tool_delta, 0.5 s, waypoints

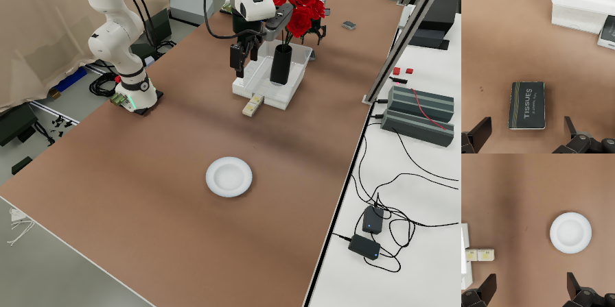R 37 446 622, 2 100 -2, -48 -1 -88, 88. L 444 817 1354, -8 82 -56, -99 -1 12, 88. Camera 872, -2 81 58, 100 2 0

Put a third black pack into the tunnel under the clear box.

R500500500500500500499 L503493507501501499501
